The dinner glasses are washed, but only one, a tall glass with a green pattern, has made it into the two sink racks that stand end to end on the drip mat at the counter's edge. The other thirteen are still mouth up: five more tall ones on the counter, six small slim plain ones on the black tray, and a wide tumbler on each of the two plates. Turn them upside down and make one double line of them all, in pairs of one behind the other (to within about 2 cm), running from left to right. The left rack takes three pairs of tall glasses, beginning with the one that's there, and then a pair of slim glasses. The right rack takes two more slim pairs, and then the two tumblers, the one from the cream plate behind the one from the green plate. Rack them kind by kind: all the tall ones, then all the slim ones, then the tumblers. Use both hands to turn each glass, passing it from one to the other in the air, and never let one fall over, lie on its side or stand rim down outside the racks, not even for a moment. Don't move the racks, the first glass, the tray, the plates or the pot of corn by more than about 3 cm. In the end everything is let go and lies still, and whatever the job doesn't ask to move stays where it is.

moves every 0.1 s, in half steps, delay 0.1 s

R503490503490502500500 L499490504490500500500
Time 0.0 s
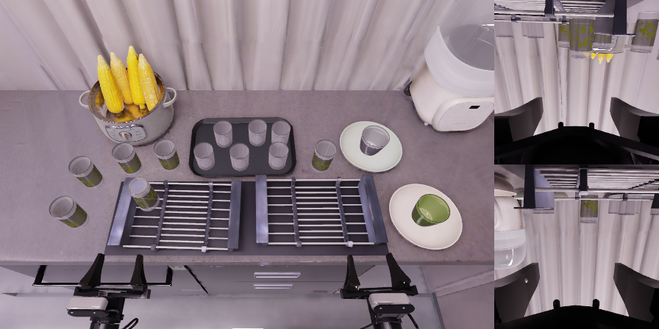C558 R569681296495503600400501495086 L423676296503494600400503504086

R503480505481502498500 L497480510482498501500
R508464509470504499500 L496466517470498502500
R508450512466506498500 L495448522468498502500
R506452521466504498500 L504446524468500492500
R504460527468502495500 L510450526470502483500
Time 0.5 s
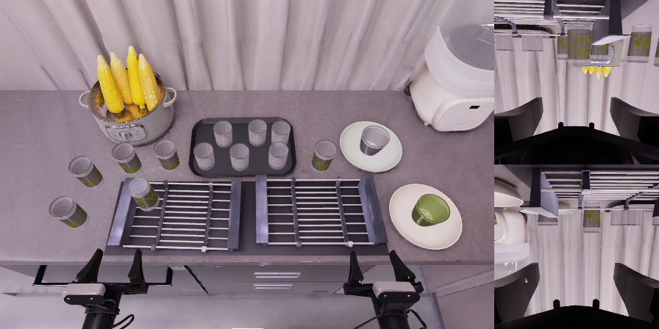C558 R570677298498523597400500498086 L422674299502514599400503502086

R499468536473500496500 L523456526474506471500
R497470542474498497500 L531458528478508464500
R497472549477498497500 L540460527480508458500
R493474553480496496500 L543460527481508456500
R492476555481496498500 L548458526482508452500
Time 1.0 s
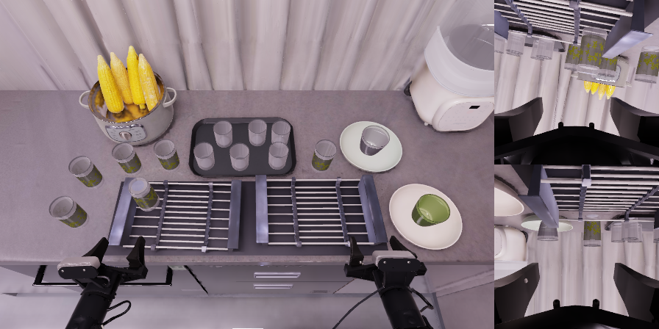C558 R569673305497542591400501497086 L428669304510532594403524503086

R492478558481496498500 L551458526483508451500
R491478559484496497500 L554458526483508451500
R489480561484496497500 L557456525482508449500
R488480562484496497500 L559454525482508449500
R486482561484496497500 L561454524483510448500
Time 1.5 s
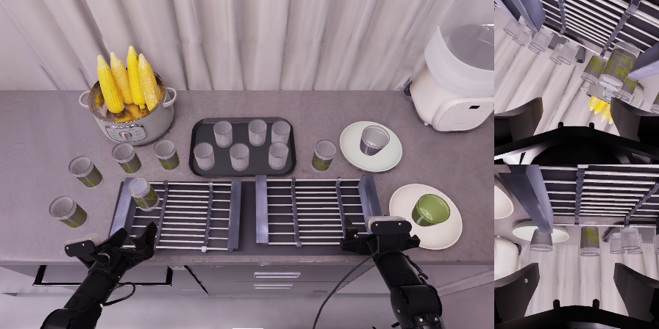C558 R567672317496555583400501495086 L437665309525540588415552500086

R485482563486496499500 L562454522483510448500
R485484563487496500500 L563452520483510448500
R485484563488496498500 L565450519483510448500
R484482561488496498500 L567448519482510446500
R484480561488496498500 L570446515480512445500
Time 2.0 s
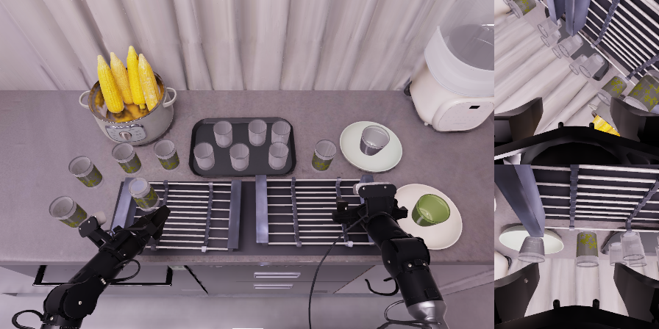C558 R564674332495567574400500492086 L448660315541541582435576494086

R485480560490496500500 L571444514480512445500
R483482559490496500500 L574442511480514445500
R483480559491496498500 L573438508480514445500
R483480556491496498500 L575436506480516445500
R483478556493496499500 L574434504479518444500
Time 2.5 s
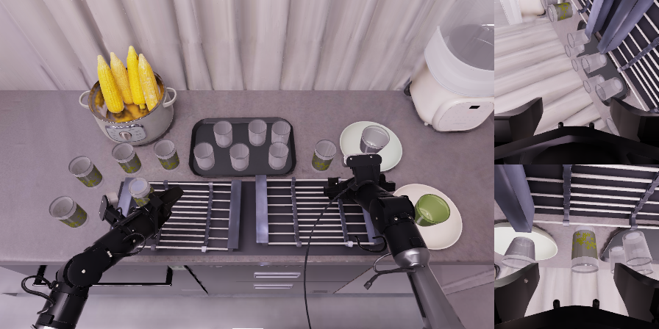C558 R561676346494574567400500491086 L459655322555538574461590482086

R484476549494496501500 L572434500480518445500
R486472540496496499500 L568434493483518451500
R489470530497496500500 L561436488487518456500
R493464512 L548444479492516468500
R494462508 L545446477494516472500
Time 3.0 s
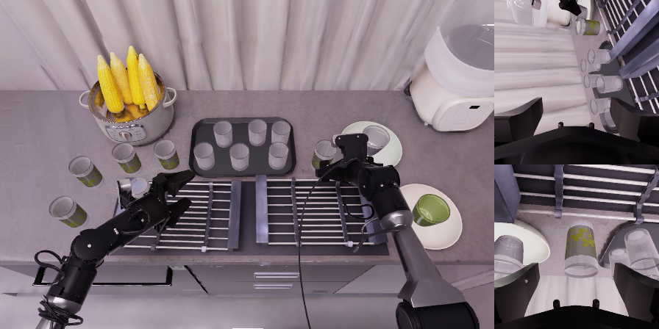C558 R558679357493579560401499489086 L467650327565532569483594472086

R493460505503496500500 L543446473496516473500
R495460506 L541444474494518472500
R495460503 L540444473496518473500
R494458501503496500500 L541444472496518473500
R494456501 L540444470496518473500
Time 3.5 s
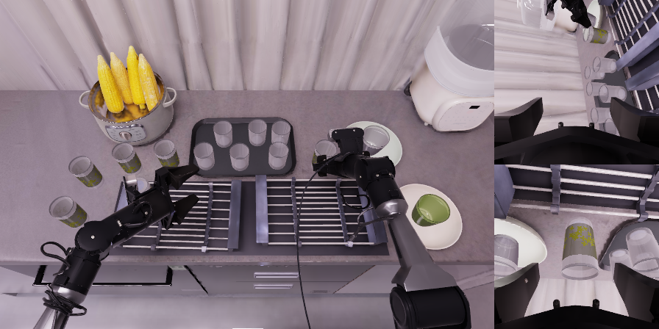C558 R558680361493581558401499488086 L470648328568530567490594467086

R493456502 L540444470497518472500
R495454496506498499500 L536446468499518476500
R496452489507498501500 L532448464501516480500
R499450486507498501500 L531448461503516484500
R498450483507498501500 L530448460504516485500
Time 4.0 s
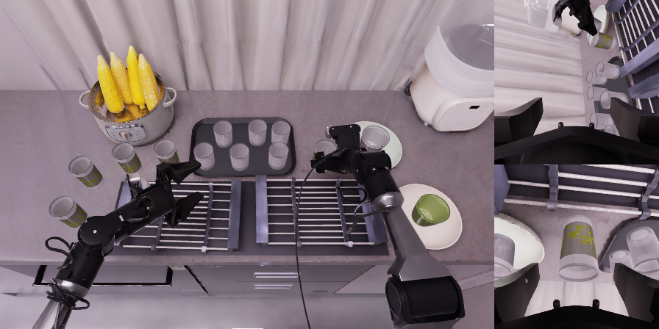C558 R557681363492582557401499488086 L472648329570528565496593464086

R500450484507498501500 L526450462504516485500
R500450484507498501500 L525450463506516487500
R499452486507498501500 L522456466504514488500
R500462490507498501500 L515468471503512493500
R499478494 L509484482501508496500
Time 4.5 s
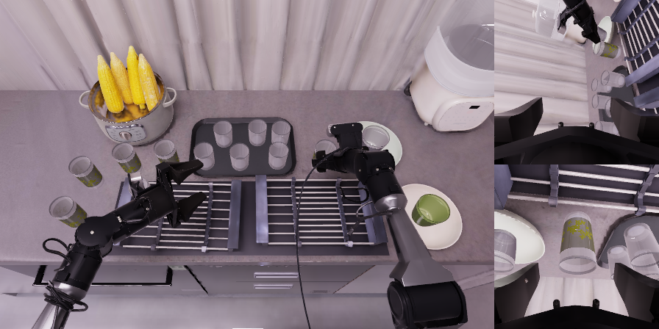C558 R557677362492581558401499487086 L474643327574524563499594466086

R501494498 L505494491
hold
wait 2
R498524522
R497546542501502498500
R496546543
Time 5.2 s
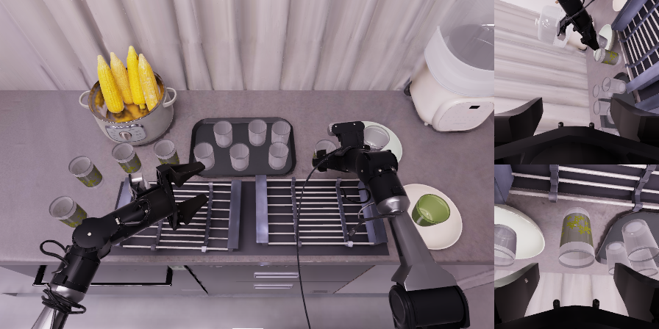C558 R557676362491580560401499486086 L475641325576523561499594466086

R495556550
R493560556503500500500
R493544546
R493542543
R493538541
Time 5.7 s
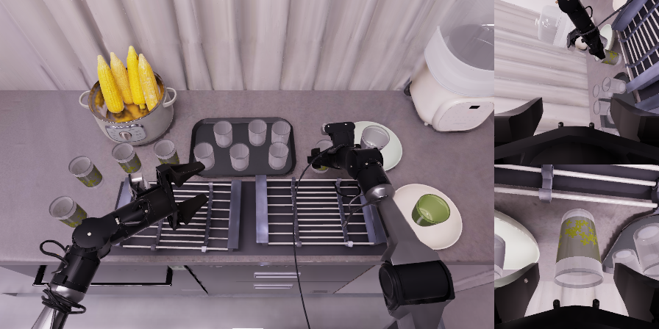C558 R556688371492580559401499487086 L475641325576523561499594466086

R493536538
R493536531
R494520521
R494506513 L499502502
R494498508504500498494 L496502502
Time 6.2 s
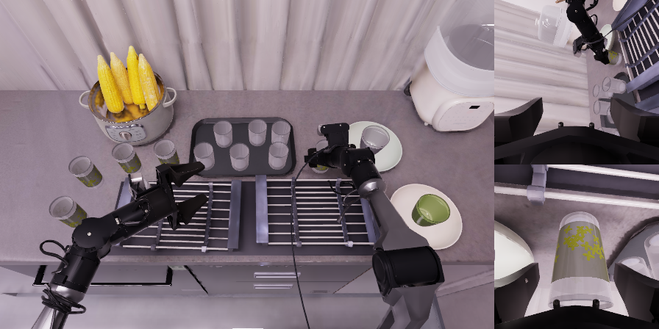C558 R556695375492581559401499487086 L475641325576523561499594466086

R495494506504500498494 L495500503
R495494506503500500492 L495502503
R496496505503500500495 L495502503
R500498503503500500492 L497502503
R499500502501500498494 L497502503
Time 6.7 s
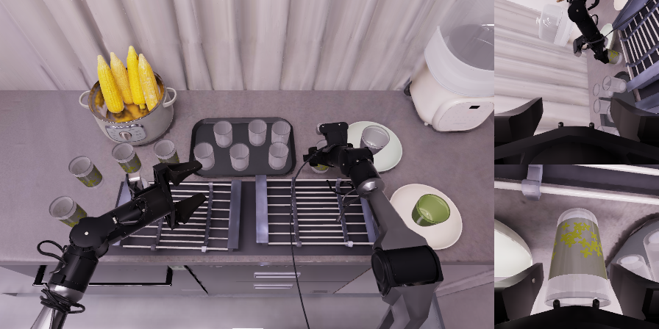C558 R555694376492579560401499487074 L474641325576522561500594466086

R500502500500500500492 L496504505
R500504497498500499494 L496504505
R501502498498500499478 L496504505
R501502498499500502480 L498504506
R501502498499500502487 L499504507500500500500
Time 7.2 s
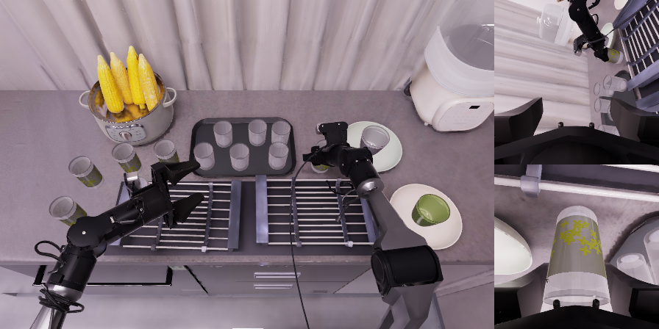C558 R555694377492579561401500487060 L473640325576522561500594466086

R501502498500500500487 L499506507
R502486501503500500487 L499508507
R501468506506500499490 L499508507
R500444503 L502510507
R499420502 L502510507
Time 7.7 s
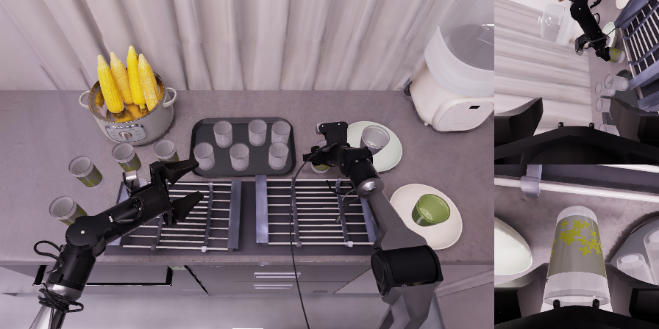C558 R555693376492580560401500487060 L473640326576521561500594467086

R482404493506504518490 L504510508
R465400482506508533490 L503508505
R467420484506508531490 L502504504
R458420479507508536490 L503502503
R450420472506508541490 L503502503
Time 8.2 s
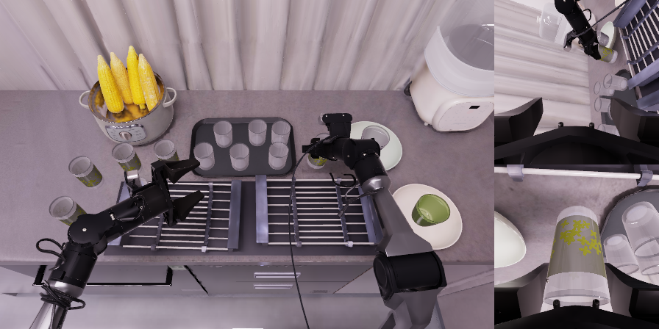C558 R551682374485579560401487491060 L473641327576522561500594466086

R455430476505506535490 L503500503
R446430472504506542490 L504500501
R437432467503506547490 L505498504
R428432462500508554490 L505498504
R423434458500506557490 L505500504
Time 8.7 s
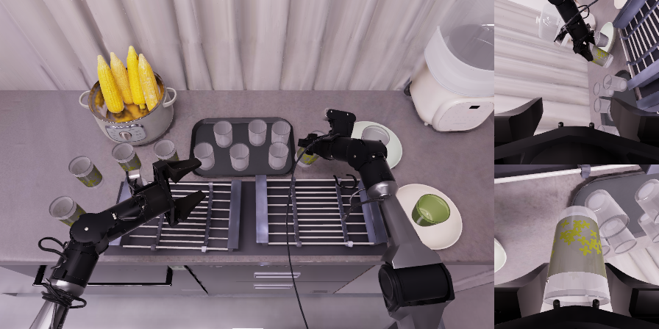C558 R541673369468573560407463497060 L474641327576522561500594466086

R423438458497506557490 L506500502
R425440460497506557490 L506500502
R431440462497508557490 L507500503
R433442461495508557490 L507498503
R435444460493508556490 L509498502
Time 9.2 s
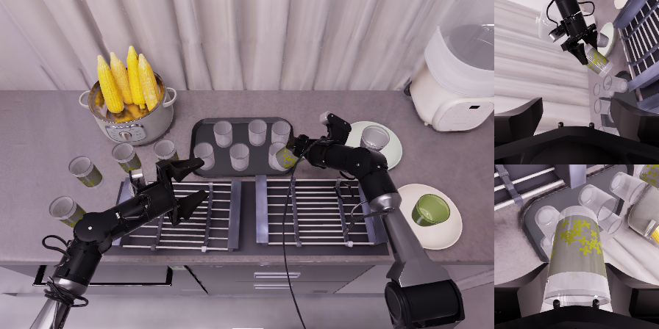C558 R528666361449563559424435504060 L475642327576522561500594466086

R435446460492508558490 L509498502
R437446457489508558490 L509500502
R438446455489508558490 L509500502500500500500
R441444455486508558490 L509500502
R443444453485508557490 L512500502
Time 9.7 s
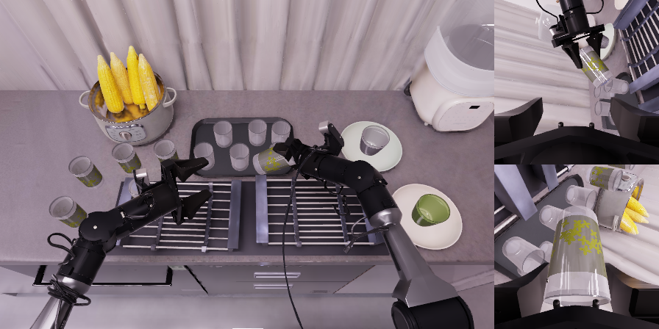C558 R517660353436549559448416513060 L477642328577522560499594466086

R444444452483506556490 L512498502
R445446450482504557490 L512498502500500500500
R449448451482504555490 L510498500
R454452455482502550490 L510498500
R460456460484500541490 L507498501
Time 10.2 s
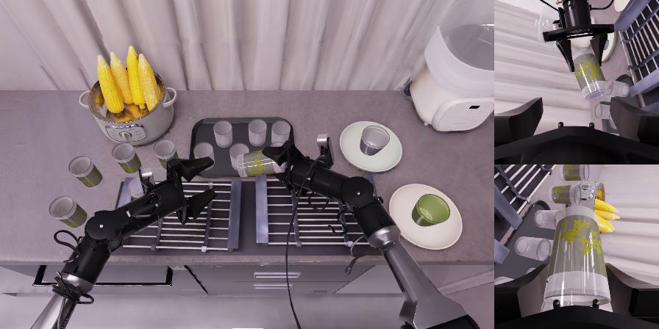C558 R508653345427534560476406524060 L480642328577522560499594466086

R466460465487498536490 L504498501
R471464469488496531490 L503500500
R473468470490496528490 L503500500
R474470471491494526490
R473472473491494524490 L503500500502500501500
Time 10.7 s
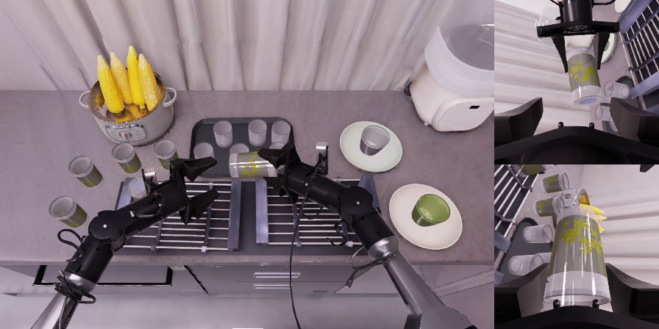C558 R505650341425527560490405530060 L481642328577522560499594466086

R475472474491492524490
R474472471492492522490 L503498500
R477474474494492521490
R479476478495492516490
R481478482496490515490
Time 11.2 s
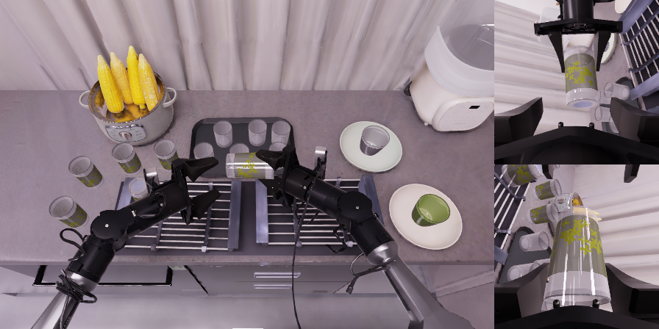C558 R504648340424524561496405532060 L482642328577522560499594466086

R483482483496490512490
R481482482496490512490
R483482483496490512490
R486484486497492510490
R487486487499492507490
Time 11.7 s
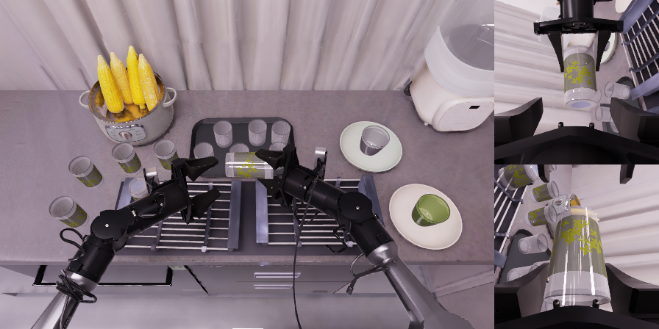C558 R503647339423522560499406534060 L482642328577522560499594466086

R491490492499494504490
R494492495
R497494497
hold
hold
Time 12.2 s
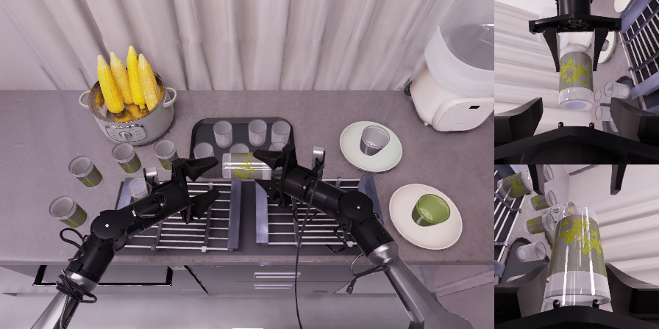C558 R502645338421520558501406534060 L482642328577522560499594467086

hold
hold
L519506521501502498500
L538512541
L548518552
L545522552
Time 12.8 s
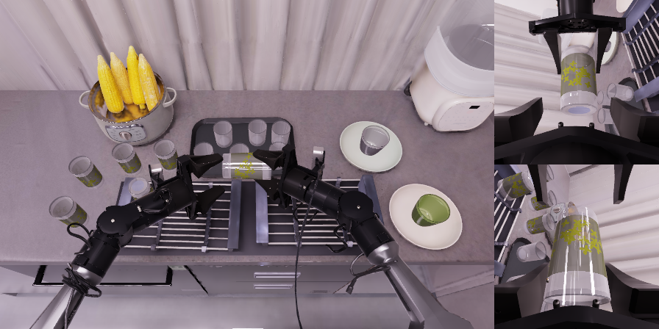C558 R502645338421521558500406534060 L486643333577521560499595468086

L535518539
L529514528
L517506514
L509502505
L506498499500502500482
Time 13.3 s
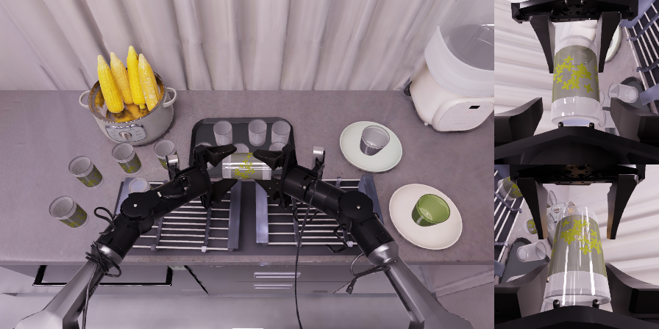C558 R502645338421521558500406534060 L491646339576522561499594467086

L505498497500502500482
L504498495500502500490
L504500495
L504500495
L503500497
L503500497500502500471
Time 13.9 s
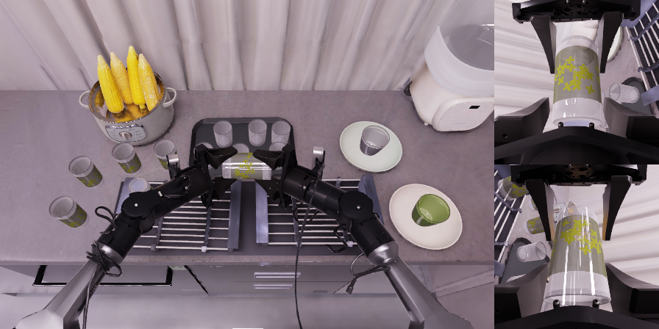C558 R502645338421521558500406534060 L491646339576522561499594467069

L503500497500502500471
L503500497500502500483
L501500498500502500485
L500500497500502500485
L501500498500502500485
R500510500500500497526 L501500498
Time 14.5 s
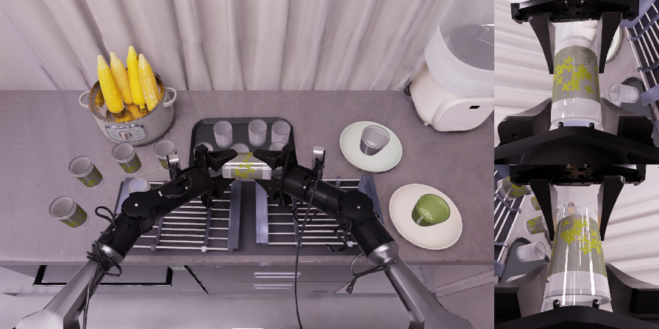C558 R502645338421521558500406534060 L491646339576522561499594467056

R502518501498500496526
R502516501498500496518 L500490497501500498490
R503516500 L496478499504498495490
R518514491 L494478501504496495490
R531512481 L494480501504496495490
